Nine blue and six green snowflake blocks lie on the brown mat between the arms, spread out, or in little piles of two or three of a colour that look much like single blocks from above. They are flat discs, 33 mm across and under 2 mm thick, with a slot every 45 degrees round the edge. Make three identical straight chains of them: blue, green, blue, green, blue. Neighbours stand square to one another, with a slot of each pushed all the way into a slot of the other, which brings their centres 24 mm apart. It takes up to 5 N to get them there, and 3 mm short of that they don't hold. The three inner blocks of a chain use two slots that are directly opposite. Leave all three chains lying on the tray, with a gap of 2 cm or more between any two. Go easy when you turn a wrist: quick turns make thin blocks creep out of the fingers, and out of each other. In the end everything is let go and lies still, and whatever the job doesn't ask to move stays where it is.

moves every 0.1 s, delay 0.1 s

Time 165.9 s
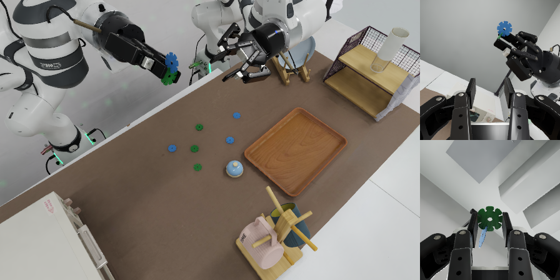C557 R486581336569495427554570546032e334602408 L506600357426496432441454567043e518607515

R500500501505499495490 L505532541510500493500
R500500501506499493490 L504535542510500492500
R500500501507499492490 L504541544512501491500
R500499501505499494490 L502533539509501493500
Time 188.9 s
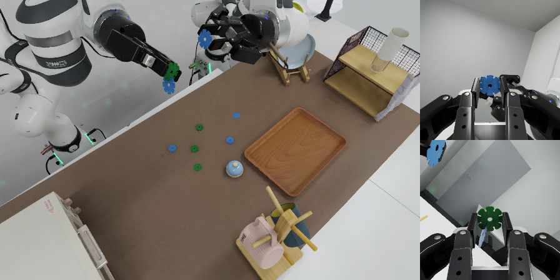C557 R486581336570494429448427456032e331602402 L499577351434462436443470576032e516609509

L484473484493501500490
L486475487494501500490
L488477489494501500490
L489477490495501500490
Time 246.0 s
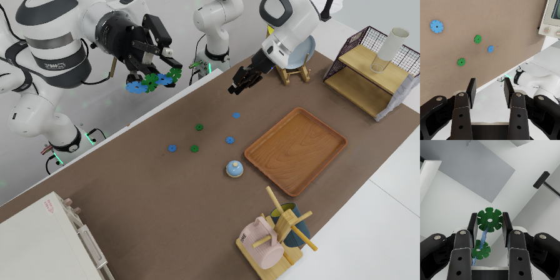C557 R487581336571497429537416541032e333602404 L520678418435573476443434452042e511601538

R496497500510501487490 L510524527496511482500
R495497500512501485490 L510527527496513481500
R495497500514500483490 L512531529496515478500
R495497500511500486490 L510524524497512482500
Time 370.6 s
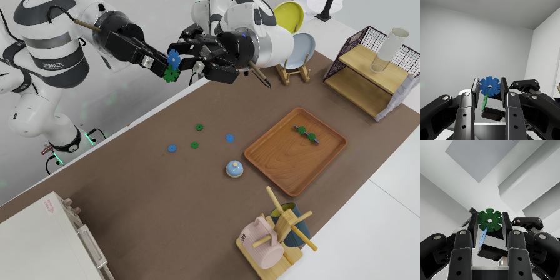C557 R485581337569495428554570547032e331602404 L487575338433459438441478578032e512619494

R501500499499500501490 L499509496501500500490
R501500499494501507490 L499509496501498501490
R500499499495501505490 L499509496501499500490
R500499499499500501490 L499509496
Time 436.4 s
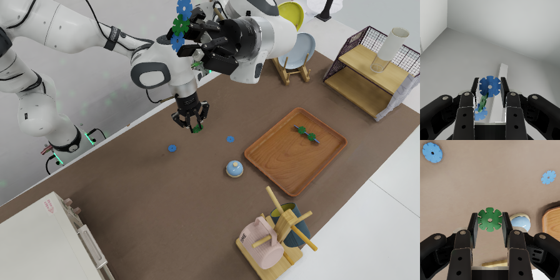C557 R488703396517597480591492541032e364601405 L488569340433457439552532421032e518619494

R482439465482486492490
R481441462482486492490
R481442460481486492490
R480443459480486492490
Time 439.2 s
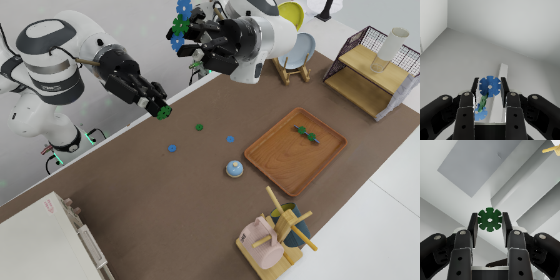C557 R480600333568504427552568552032e326604405 L488569340433457439552532421032e518619494

R515442509492499495490
R513452506495500497490
R509462503498501498490
R505474499
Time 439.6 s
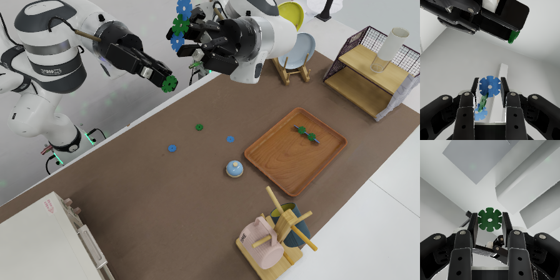C557 R484586337570496428552571547032e330603405 L488569340433457439552532421032e518619494

R501482496
R498487494
R496489493
R496490494
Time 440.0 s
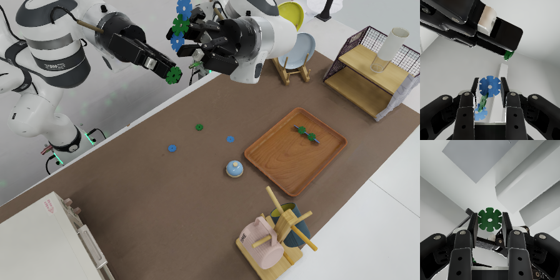C557 R486583338570496428552571547032e332602405 L488569340433457439552532421032e518619494

R496491495
R498494497
R499497499
hold
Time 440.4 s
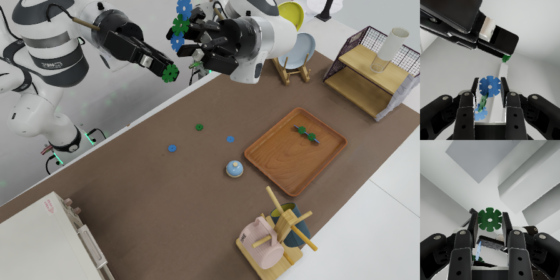C557 R485580337569495428554571546032e332602405 L488569340433457439552532421032e518619494

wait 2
L500502498501500500490
L499505497501499498490
L498507496501499497490
L496509494502498496490
L496510494502498496490
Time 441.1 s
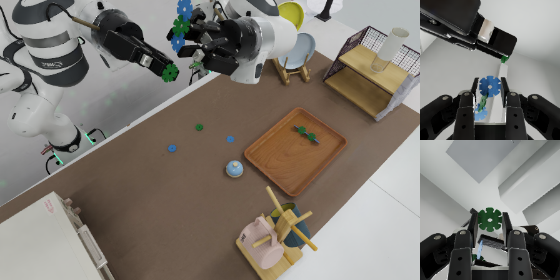C557 R485580337569495427554571546032e332602405 L488569340433457439552532421032e518619494

L495510494502498496490
L496510494502498495490
L496510494502497495490
L497508495502497495490
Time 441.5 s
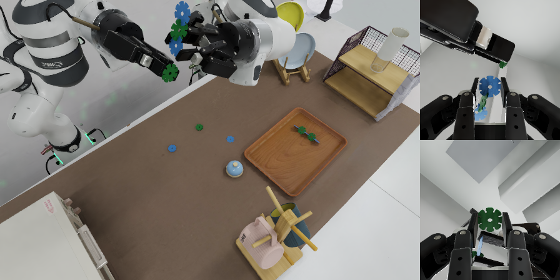C557 R485580337569495427554571546032e332602405 L488570339433458438553532421032e517619494

L498507496502498496490
L498506497501498496490
L499505497501498496490
L499505497501498496490
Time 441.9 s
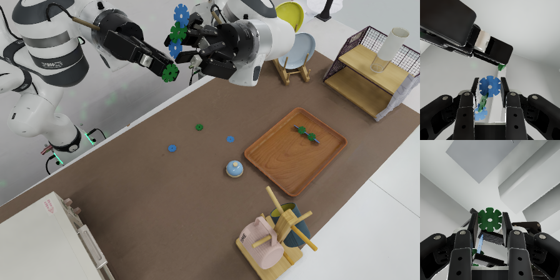C557 R485580337569495427554571546032e332602405 L487571338433459437554532422032e517619494

L499504497501499497490
L499502498
hold
hold
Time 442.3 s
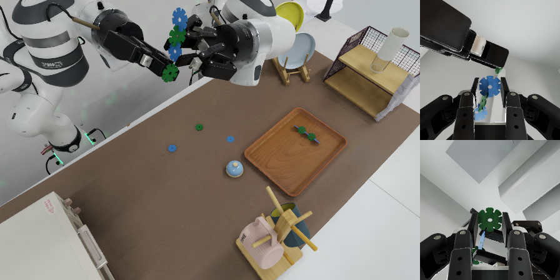C557 R485580337569495427554571546032e332602405 L487572338433462436556531423032e517619494

hold
hold
L499501499
L498502499
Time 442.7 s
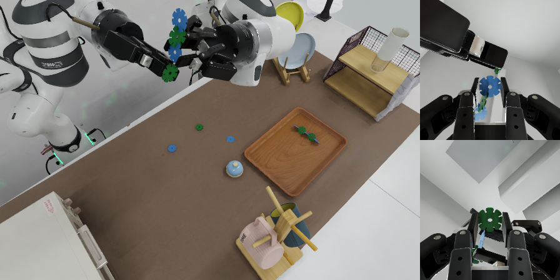C557 R485580337569495427554571546032e332602405 L487572338433462436556530423032e517619493

L498502499
hold
hold
hold
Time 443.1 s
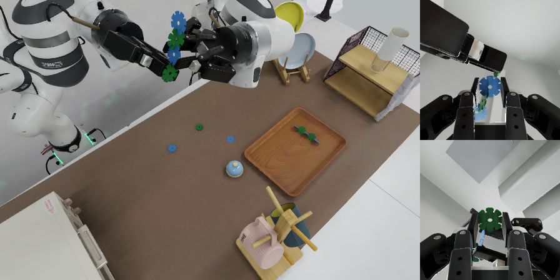C557 R485580337569495427554571546032e332602405 L487573337433462436556531423032e517620493

hold
L499501500
L499503499
L498504499
L498505499
L498504499
L499503500
L499502500
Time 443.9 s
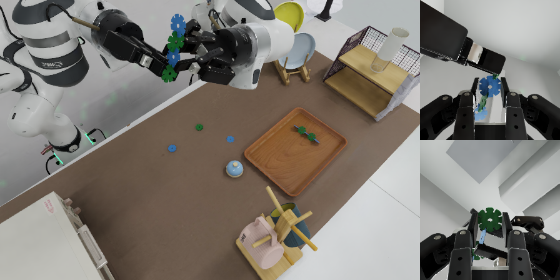C557 R485580336568495427554570546032e332602405 L486574337433462436555531423032e517620493

L499502500
L499502500
L499502500
L499502500
L499502500
L499502500
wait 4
L499503500
L498506498
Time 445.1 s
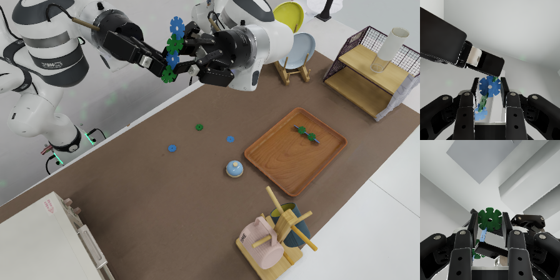C557 R485580336568495427554570546032e332602405 L486575336433462436556531423032e517620492

L498506499
R501500501501499498490 L498508497
R501499502502499497490 L498509497
R501498502499499500490 L499508497
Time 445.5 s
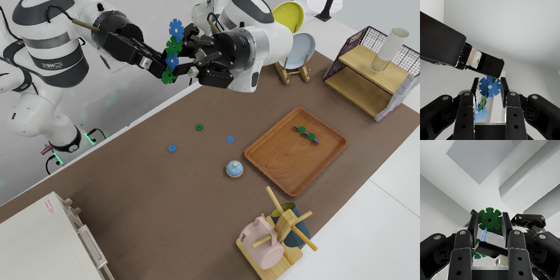C557 R485581336568495427555570547032e332602405 L486576336433462436556531423032e517620492

R501498502495499504490 L499507498
R501497503496499503490 L500506498
R501496503498499501490 L500505499
R501496503 L500502500
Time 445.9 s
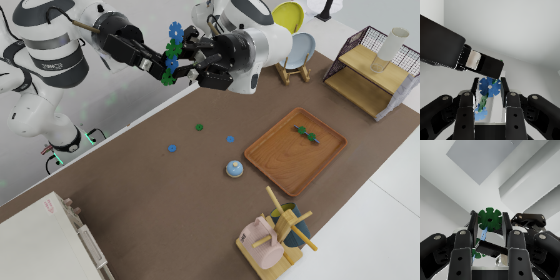C557 R485582336568496427554570547032e332602405 L486576336433463436556530423032e517620492

R501496503 L501499501
R501496503 L501496503
R501496503 L501496503
R501496503 L501496503
R501496503 L501496503
R501496503 L501496503
R501496503 L501496503
R501496503 L501496503
R501497503 L501498502
R501499502 L501499502
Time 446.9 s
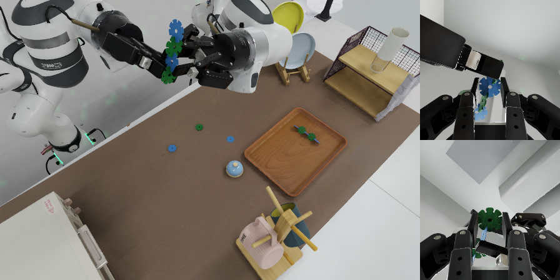C557 R485581336569495427554570547032e332602405 L486575336433462437556530423032e517620492

hold
hold
hold
hold
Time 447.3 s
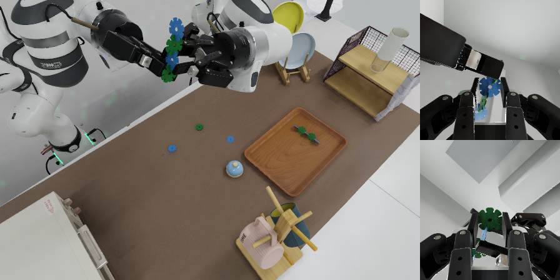C557 R485580336569495428554570546032e332602405 L486575336433462437556531423032e517620492

hold
R500501500499500500514
R500501500499500500510
R500501500500500500510
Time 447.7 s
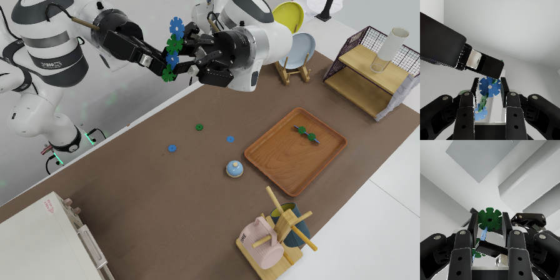C557 R485580337569495428554571546035e332602405 L486575337433462436555531423032e517620493

R499502497
R496502490 L500497500
R495502488501503499500 L501496501
R497502487 L501496501
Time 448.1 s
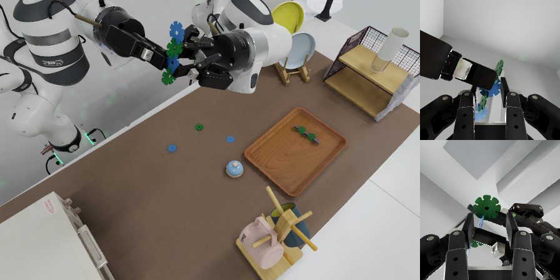C557 R486580339570494429552571546042e332602405 L486577336433462436555532423032e517620493

R499502489 L501496501
R500501492 L501496500
R501501495 L501497500
R501500496 L501498499
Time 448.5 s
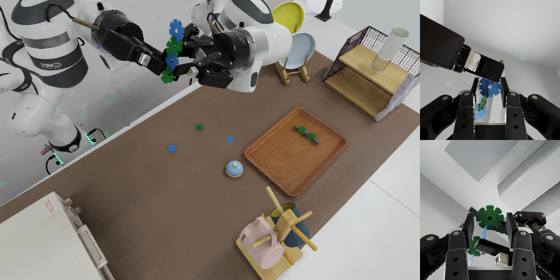C557 R485580337570495428553571546042e332602405 L486576337433462436555531423032e517620493

R501500496
R501499496
R501499497
R501499498
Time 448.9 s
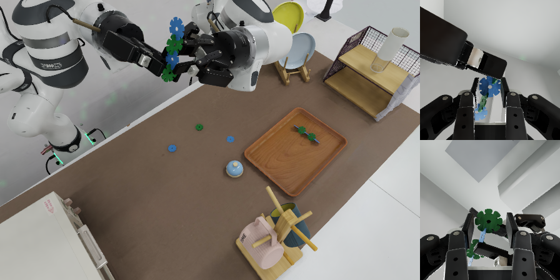C557 R485581336569495428554571546042e332602405 L486575337433462436556531423032e517620493

R501498499
R501498499
R501498500
R501498500
R501498500
R501498500
hold
